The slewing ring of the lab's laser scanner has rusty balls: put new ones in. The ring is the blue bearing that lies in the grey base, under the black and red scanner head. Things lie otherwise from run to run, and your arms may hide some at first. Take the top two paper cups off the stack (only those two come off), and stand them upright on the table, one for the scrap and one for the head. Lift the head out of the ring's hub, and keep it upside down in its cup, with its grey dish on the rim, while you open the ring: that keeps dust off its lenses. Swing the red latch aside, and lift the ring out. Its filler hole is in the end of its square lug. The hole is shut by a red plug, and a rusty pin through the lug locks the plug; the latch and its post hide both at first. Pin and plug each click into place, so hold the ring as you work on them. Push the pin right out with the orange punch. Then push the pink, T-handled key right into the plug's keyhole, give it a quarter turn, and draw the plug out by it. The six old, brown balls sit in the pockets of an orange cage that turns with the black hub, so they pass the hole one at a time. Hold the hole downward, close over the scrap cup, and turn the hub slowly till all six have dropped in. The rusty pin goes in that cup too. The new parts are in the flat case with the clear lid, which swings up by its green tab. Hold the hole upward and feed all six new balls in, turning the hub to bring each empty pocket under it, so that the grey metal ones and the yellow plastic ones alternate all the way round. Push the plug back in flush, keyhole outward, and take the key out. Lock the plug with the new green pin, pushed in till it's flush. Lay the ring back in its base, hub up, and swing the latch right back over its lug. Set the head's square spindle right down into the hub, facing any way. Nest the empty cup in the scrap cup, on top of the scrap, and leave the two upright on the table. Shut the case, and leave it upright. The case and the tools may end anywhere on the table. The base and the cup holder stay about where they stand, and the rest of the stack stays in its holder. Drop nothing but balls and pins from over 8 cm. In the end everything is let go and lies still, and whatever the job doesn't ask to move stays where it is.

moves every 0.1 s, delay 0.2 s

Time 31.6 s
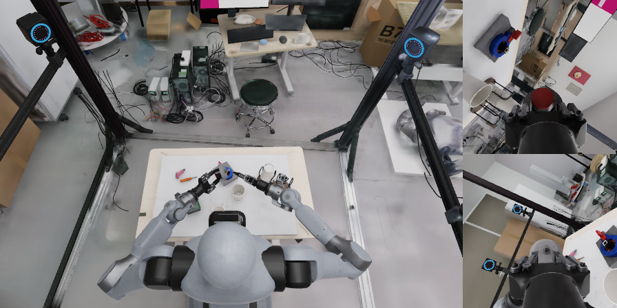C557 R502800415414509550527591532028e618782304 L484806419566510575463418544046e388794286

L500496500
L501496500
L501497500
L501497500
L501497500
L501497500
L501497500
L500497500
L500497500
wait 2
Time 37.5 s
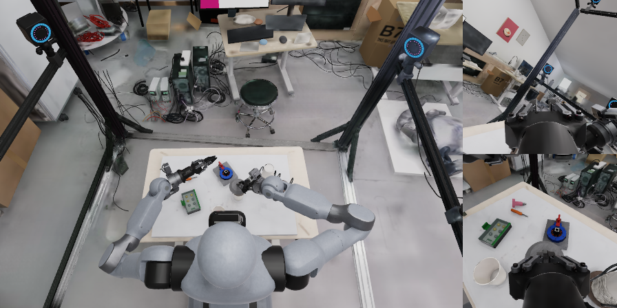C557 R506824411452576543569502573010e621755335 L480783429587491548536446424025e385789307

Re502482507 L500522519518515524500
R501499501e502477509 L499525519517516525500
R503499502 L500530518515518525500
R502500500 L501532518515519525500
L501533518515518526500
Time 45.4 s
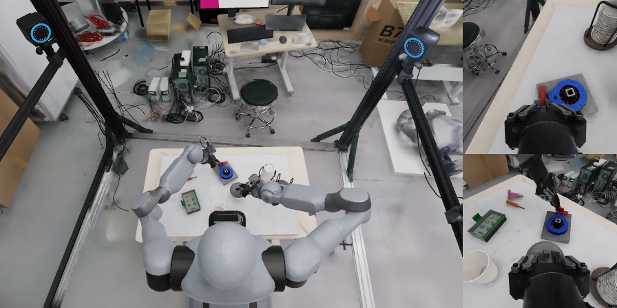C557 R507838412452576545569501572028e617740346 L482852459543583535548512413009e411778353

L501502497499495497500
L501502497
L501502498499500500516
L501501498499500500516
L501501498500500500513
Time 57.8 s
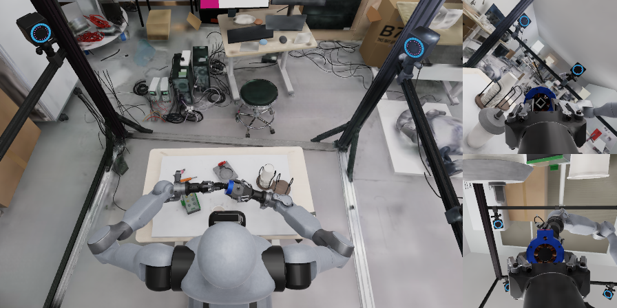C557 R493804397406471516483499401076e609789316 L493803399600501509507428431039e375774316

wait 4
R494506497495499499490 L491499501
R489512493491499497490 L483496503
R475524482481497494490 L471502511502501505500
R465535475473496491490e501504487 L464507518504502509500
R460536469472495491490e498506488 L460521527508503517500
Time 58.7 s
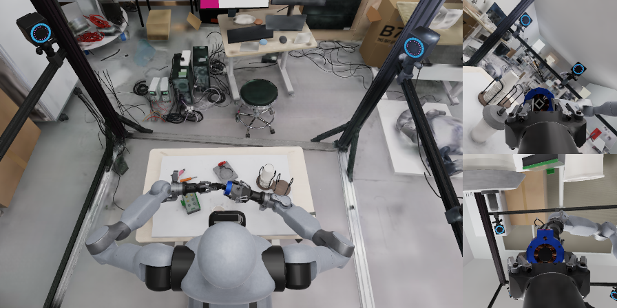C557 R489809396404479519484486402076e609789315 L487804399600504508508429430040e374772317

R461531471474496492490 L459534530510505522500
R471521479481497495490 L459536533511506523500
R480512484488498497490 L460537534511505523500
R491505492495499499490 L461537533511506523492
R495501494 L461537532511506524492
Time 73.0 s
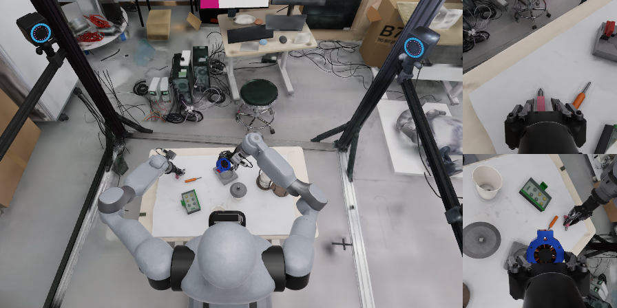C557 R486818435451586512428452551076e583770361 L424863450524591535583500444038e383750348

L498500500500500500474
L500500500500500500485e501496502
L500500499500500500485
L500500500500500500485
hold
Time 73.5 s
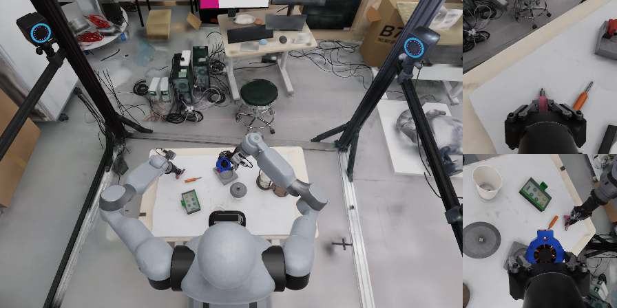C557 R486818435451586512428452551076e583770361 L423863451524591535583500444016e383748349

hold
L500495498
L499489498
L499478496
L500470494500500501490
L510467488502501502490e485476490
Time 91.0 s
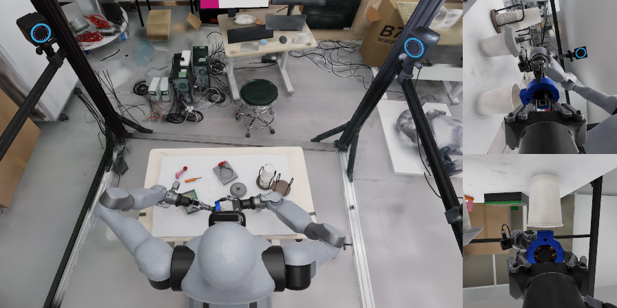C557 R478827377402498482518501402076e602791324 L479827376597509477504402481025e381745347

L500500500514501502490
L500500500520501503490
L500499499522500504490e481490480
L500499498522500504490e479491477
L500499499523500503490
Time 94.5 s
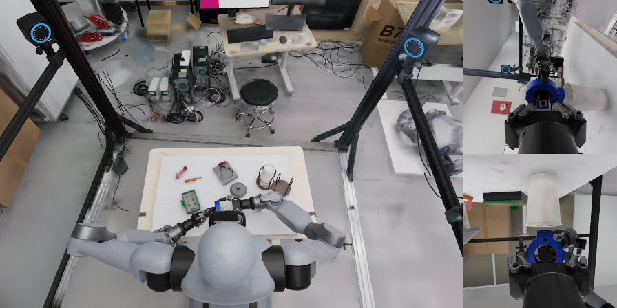C557 R478827377402497482518501402076e602791324 L478826379581503558501600493025e366752317

L500500499523500504490
L500500499523501504490
L500500499524501504490e509521498
L500500499522501503490e508521495
L500500499520500503490
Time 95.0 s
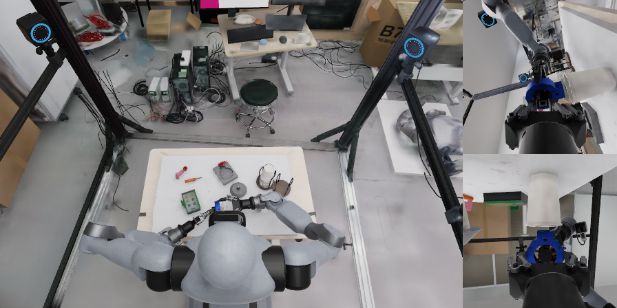C557 R478827377402497482518501402076e602791324 L478826379582486555493593535025e370761320

L500500499515500502490
L500500499509500501490
L500500499504500501490e500506492
Le498504491
L499499499500500500515
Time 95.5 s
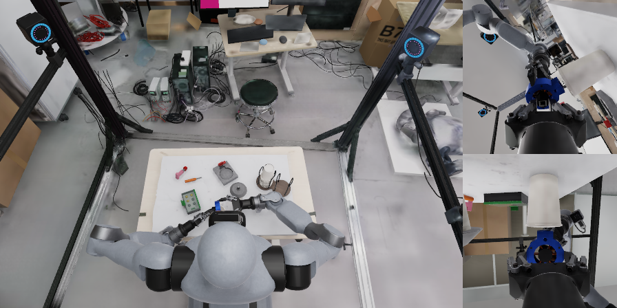C557 R478827377402498482518501402076e602791324 L478826379583477551489583554025e373768319

L499499498500500499515
L499499498500500500513
hold
Le499502496
Le499502496
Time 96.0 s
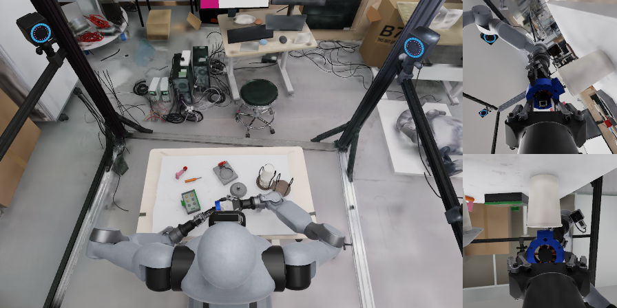C557 R478827377402498483517501402076e602790324 L478826378583477552489583554038e372768317

hold
hold
hold
L493499499
L486500498
L486501499488500498500
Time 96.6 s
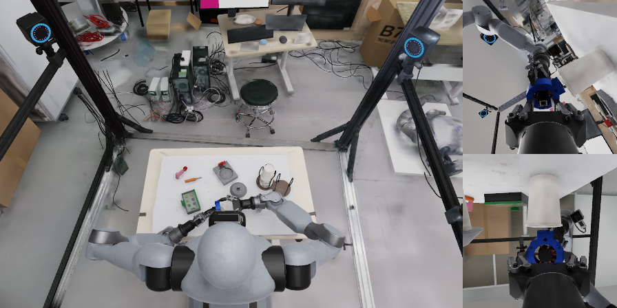C557 R478827377402498482518501402076e602790324 L478826378583477551489583554038e371767315

L489502500475500496500e485482483
L496499498467500494500e483476481
L500497499463499493500
L503495498463500493500
L503494498463500493500
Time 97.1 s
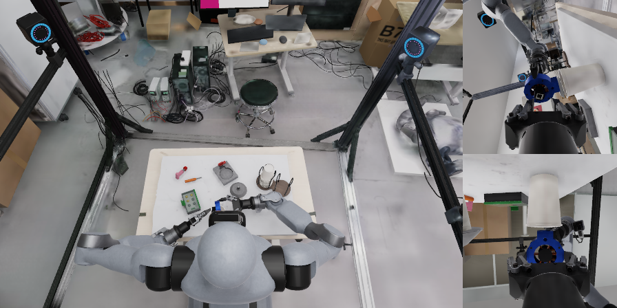C557 R478827377402498482518501402076e602790324 L473828378581496559496599512038e366758309

L502494499464500493500
L503494498466501493500
L502494500469500494500
L501494501471500495500
L502495501473500495500
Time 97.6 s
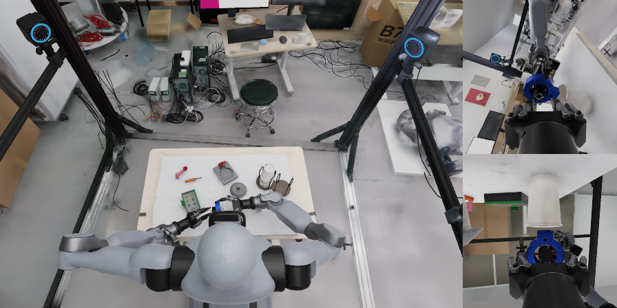C557 R478827377402498482518501402076e602791324 L473829377582521553508588453038e361746304

L501495502475500496500
L501496502476500496500e498495494
L500496503477500496500e499498496
L500497502476500496500
L499499503476500496500
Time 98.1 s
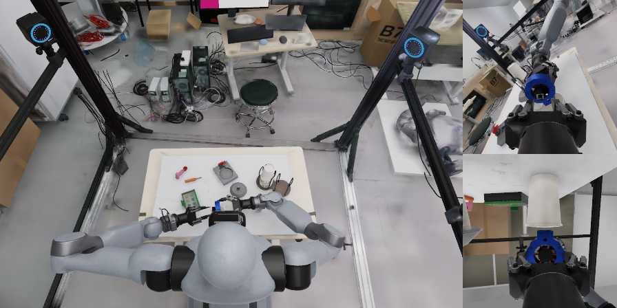C557 R478827377402498482518501402076e602791324 L474828376585537537516549414038e359740302

L498499505476499496500
L499500504474499496500
L499500504473500496500
L500499505472500496500
L504500507480499498500
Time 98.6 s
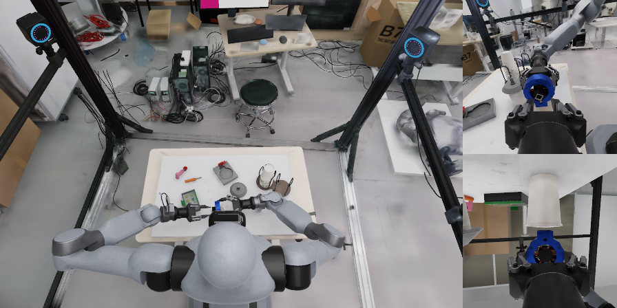C557 R478827377402498482518501402076e602791324 L474828375589542519518507402038e360741305

L510500507489499499500
L512500503495500499500
L510500503e503510503
L505501503500500500463e502507500
L502501502500500500463
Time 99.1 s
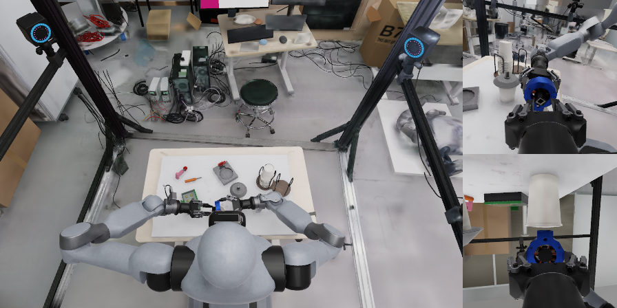C557 R478827377402498482518501402076e602791324 L478828377590542509518481404038e362745311

L500501500500500500474
L500501500500500500477
L500501500503500501477
L500501500506500501477
L500501499512500502490
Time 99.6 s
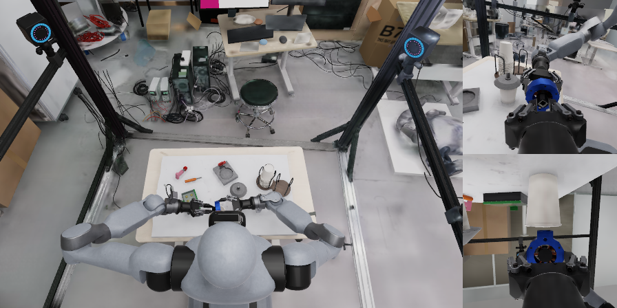C557 R478827377402497482518501402076e602791324 L478828377590542510518483403024e362746310

L500501499517500503490
L500501499519500503490
L500501499520500503490
L500501498521500503490
L500501498521499503490
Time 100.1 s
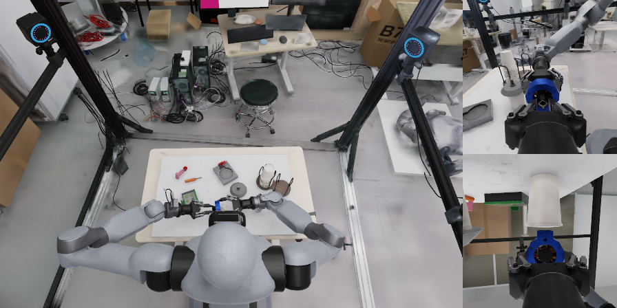C557 R478827377402498483517501402076e602791324 L478828378588542522518515403024e361744306

L500501498521499503490
L500501499521500503490
L500501499521500503490
L500501499521499503490
L500501499520499503490
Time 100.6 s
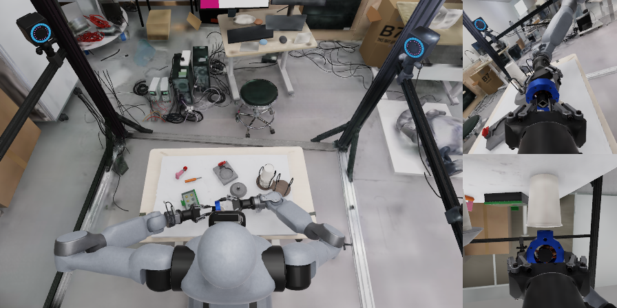C557 R478827377402497483517501402076e602791324 L478827378585536538515554417024e360744303

L500501500520499503490
L500501500521500504490e502512495
L500501500521500503490e502514495
L500501500521500503490
L500501500521499503490
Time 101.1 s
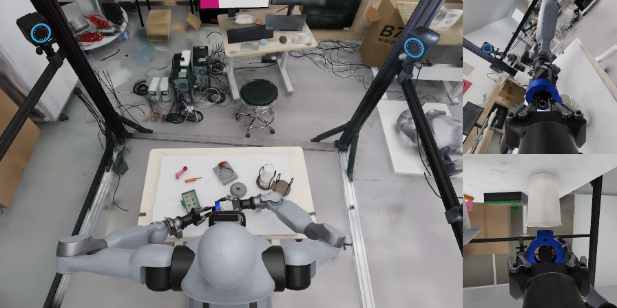C557 R478827377402497482518501402076e602791324 L478827378583524550510582444024e361748302

L500501500522499503490
L500501500522500503490
L500501500521500503490
L500501500521500503490
L500501500522500503490
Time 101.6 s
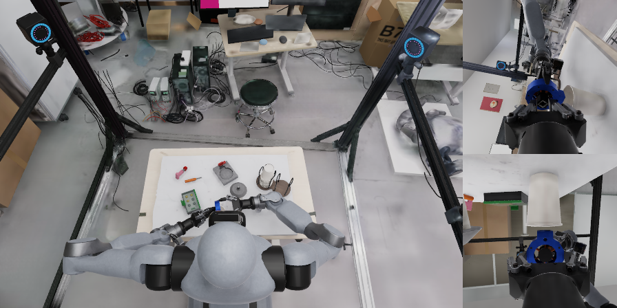C557 R478827377402497482518501402076e602791324 L478826378581509557503598481024e363755302

L500501500522500503490
L500501500520500503490
L500501501518500503490e508518498
L500501501513500502490e506514497
L500501501508500501490
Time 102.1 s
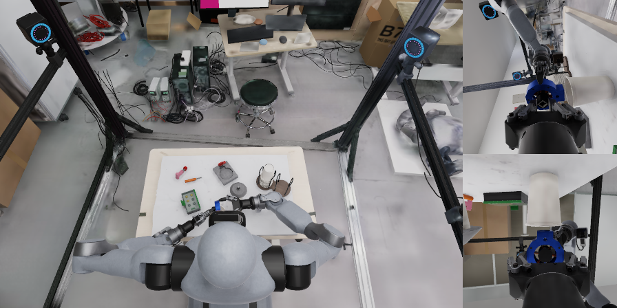C557 R478827377402497482518501402076e602791324 L478826378582493557496598518024e366763304

L500500501504500500490
hold
L500499500500500500515
L500499500500500500515
L500499500500500500514
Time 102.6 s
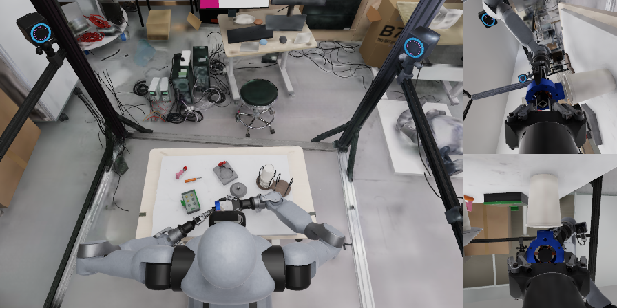C557 R478827377402498482518501402076e602791324 L478827378582490557495597525025e368766303

L500500501501500500505
hold
hold
hold
hold
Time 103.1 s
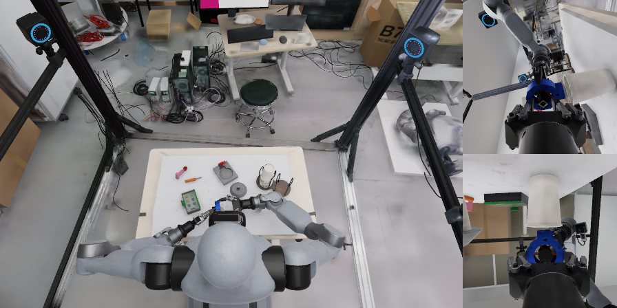C557 R478827377402498482518501402076e603790324 L478826378582490557495597525039e367765303

L492499499
L484499498
R500497497495500499490 L473504494494498499500
R499494494491501498490 L469507490488498499500
R498488485482502495490 L471510483478497497500
R497483477474502493490 L475511481472496496500
R497479473470503492490e523485478 L479513476468496495500
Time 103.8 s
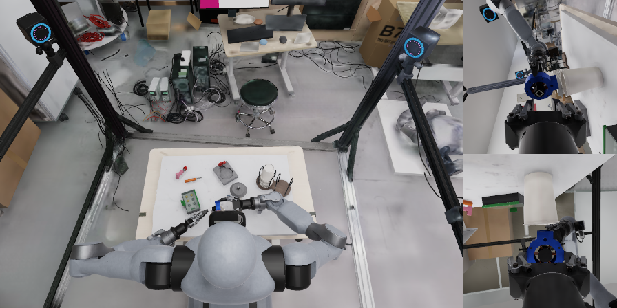C557 R478825376401500485515485402076e606788322 L466828375579497561497600509039e364758300

R496478474469504492490e521486478 L478512477468495494500
R496479479469505494490 L479512477468495494469
R496481483470507495490 L479512479468496495469
R496485488471509494490 L479512485470496495478
R496487491472510494490 L479512491472496495500
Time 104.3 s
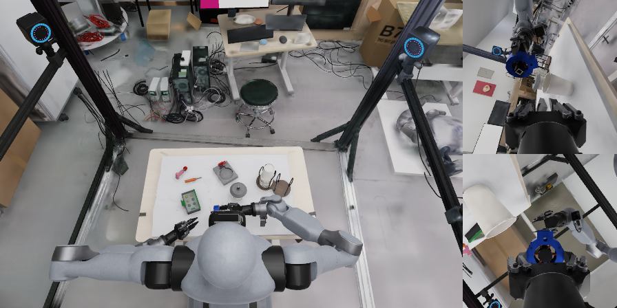C557 R478817367401509494499433426076e616781313 L454836365575524561510588453011e359742294

R495488496475511496490 L480513499474496495500
R496491498476511496490 L479513506475496495500
R496494502477512495490 L479514513478497496500
R496495506478514495490 L479514518481497496500
R495496509479515496490 L480514523483497496500
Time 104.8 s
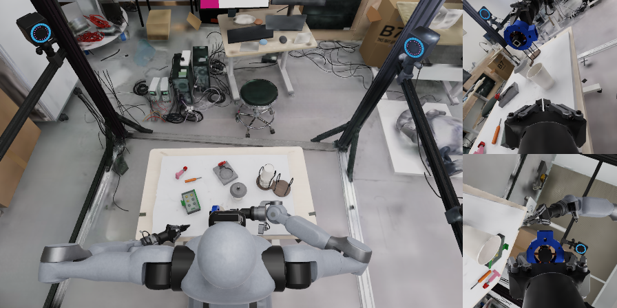C557 R477814367403521509477408468076e620778307 L444844363575544550523554419004e358734293

R495497511479516496490 L482515525484497496500
R494497514478516496490 L482515531485497497500
R493497513477515496490 L482516533486497497500
R494497516477514496490 L481517540487497496500e506533510
R493496517476512496490 L480520543486497496500e509539513
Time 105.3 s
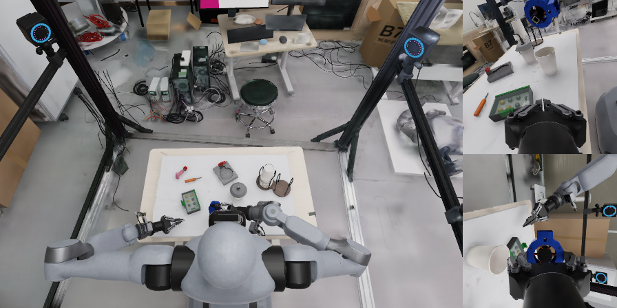C557 R476815373410537524465407512076e618780307 L437851373577550540530527408004e359739296

R493496518474509498490 L479519545488496497500
R493497519473508500490 L479518542489497497500
R495501522472506501490 L485512532492497498500
R494500521471504502490 L488508523495497499500
R496501523471502504490 L494504510
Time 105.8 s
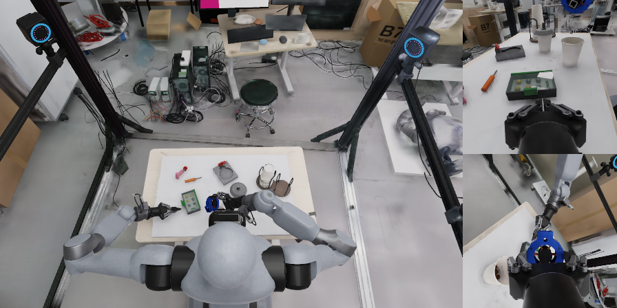C557 R472816380417555514466432565076e607788320 L428861393579553531535502406004e363756304

R495502522470500507490e470511527 L497501504
R496505521469498508490e468509527
R495504521469496510490
R496504521471496509490
R496505519472496508490
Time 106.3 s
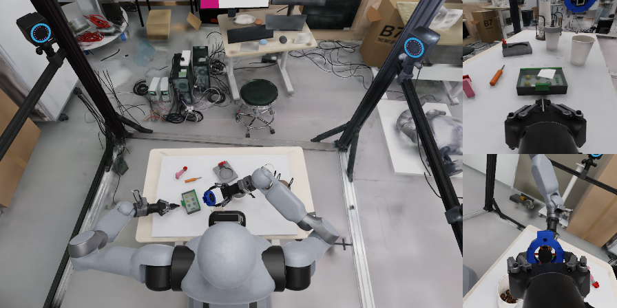C557 R469815386413547484467469589076e595792333 L426862395579553530536500407004e365759307

R497504514481498506490e485490526
R498505511488499504490e496486520
R502506505495499500490
R500504503
hold
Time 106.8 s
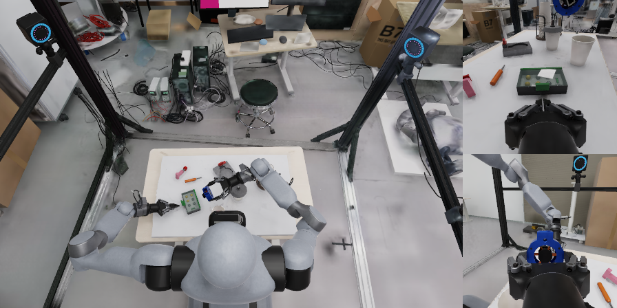C557 R467817392411528465464500593076e584790344 L426862395579553531536500407004e365759307

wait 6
L503501501
L505502502
L512503504
L517504505
L518500504
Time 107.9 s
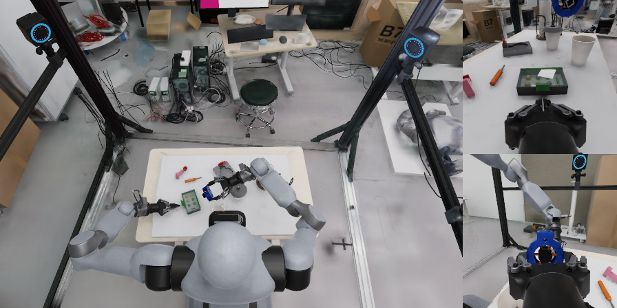C557 R467817392411528465464500593076e584789345 L427862396579553531537500407004e365759307

L515496504
L509486503
L504477501500501501500
L503472503
L507471504501500501500
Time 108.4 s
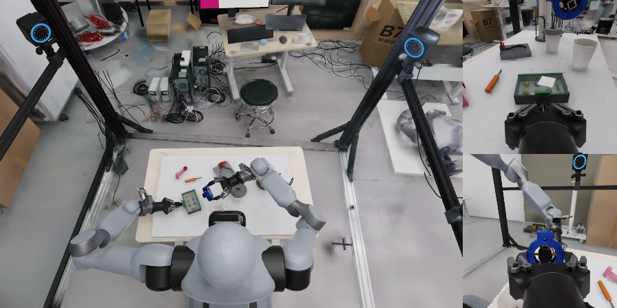C557 R467817392411528465464500593076e584789345 L433859397579554530536499407004e365758307

L512474504
L514474505
L517476506500501500500
L518477507
L521480508
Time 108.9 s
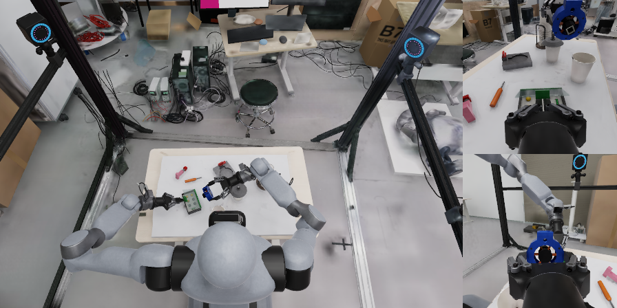C557 R467817392411528465464500593076e584789345 L437847399578556529536499407004e362752305

L522483508501500501500
L522486509
L523487508e503509502
L520492507e504511503
L519495506500500500500
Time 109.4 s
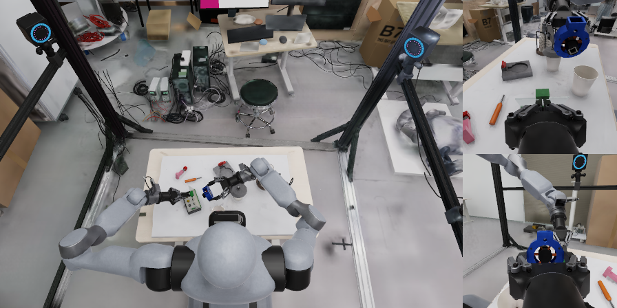C557 R467817392411528465464500593076e584789345 L446840403577557529536500407004e362751306

L515498505
L515496505
L510497504
L507498503
L503499502
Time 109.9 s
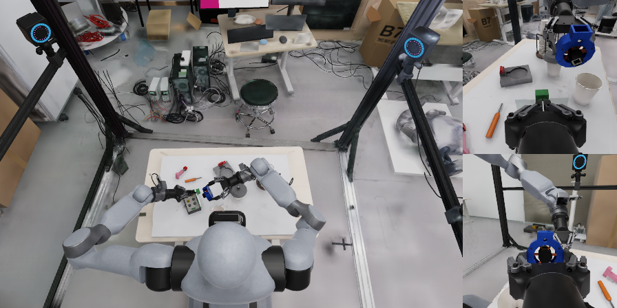C557 R467817392411528465464500593076e584789345 L453839405577557529536499407004e363754308

L502499502
L502499501
L502499501
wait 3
L490504496499500503522
L480508491498500505522
L475528484495500516516
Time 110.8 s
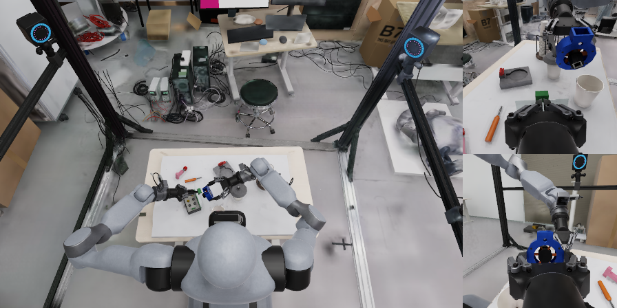C557 R467817392411528465464500593076e584789345 L453839405576558529536499407010e364754308

L478546479491500526500
L491535481492501521500
L497521488495501513500
L497511494498501507500
L500504498
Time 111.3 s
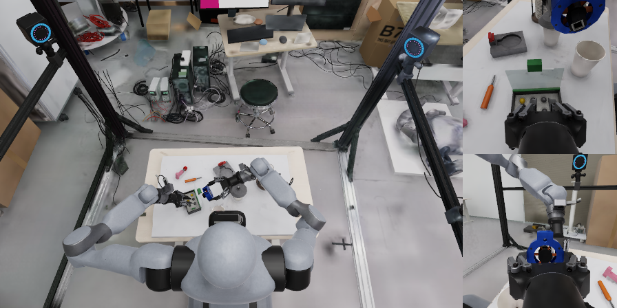C557 R467817392411528465464500593076e584789345 L443854398554582521536500407025e363753309

L500501499
hold
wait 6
L505508502500498500500
L511516504
L514517502
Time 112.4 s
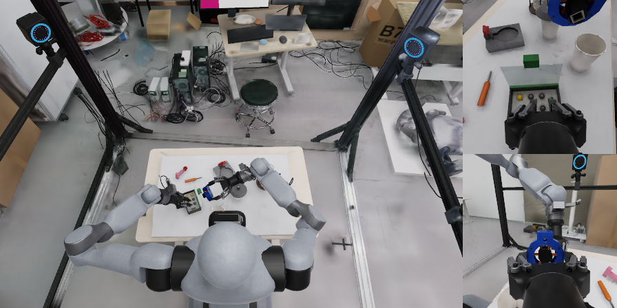C557 R467817392411528465464500593076e584789345 L443856398552583521537501407025e364755310

L508513503
L503508503
L502506502
L501504501500499500475
L500502501500499500475
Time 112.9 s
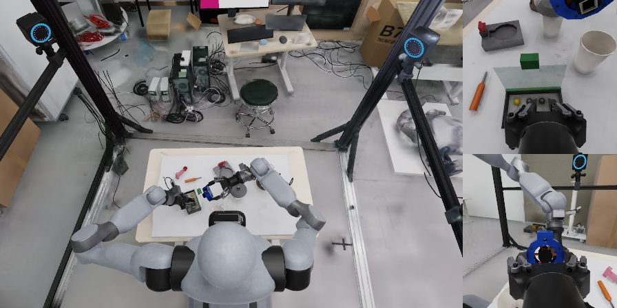C557 R467817392411528465464500593076e584789345 L448861398552583521537500407025e366758313

L500501500500500500485
L500500500500500500488
L500500500500500500488
L500500500500500500488
L499493500
L498485499
L499469499501500498490
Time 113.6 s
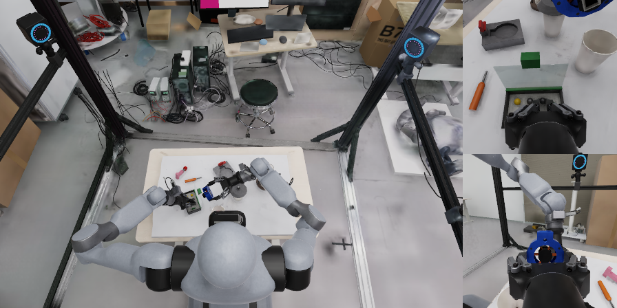C557 R467817392411528465464500593076e584789345 L448862398552583521538500407014e366758312

L502457499501500497490
L506446499502500496490
L511440499503501494490
L512438498503501493490
L511438498503501493490
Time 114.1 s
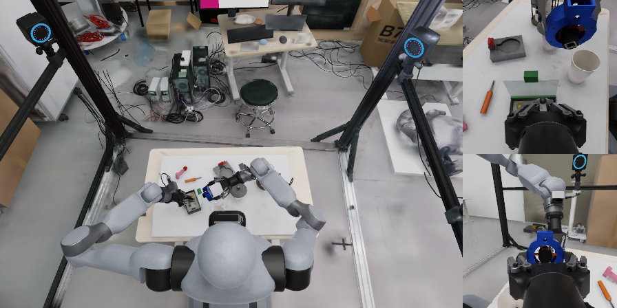C557 R467817392411528465464500593076e584789345 L449841397556580522538499407014e362749307

L512438497503501494490
L511438497503501494490
L516440495504501491490
L519444494505501488490
L525458490506501485490
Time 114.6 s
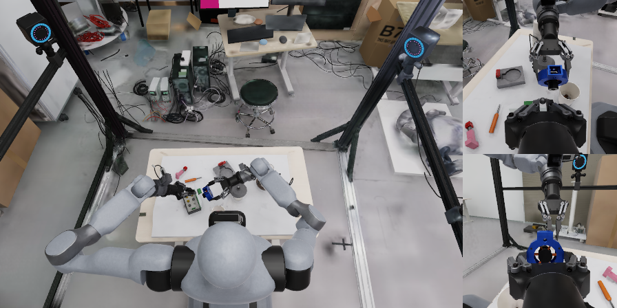C557 R467817392411528465464500593076e584789345 L455811395566571525537499407014e359739300

L528471489507501483490
L517489490503501490490
L505500495
hold
hold
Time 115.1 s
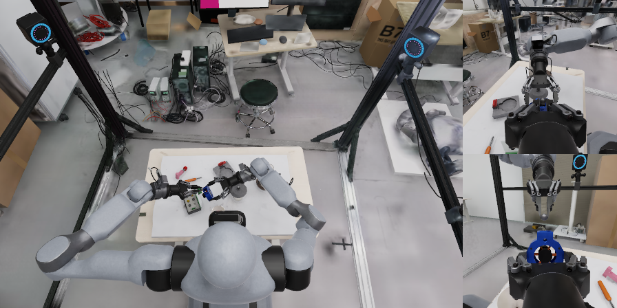C557 R467817392411528465464500593076e584789345 L464798392579554530536499407014e358733295

L502501501
L503503501
L506507502501501499490
L507511503
L506510503
L504507502
L501503502500500499514
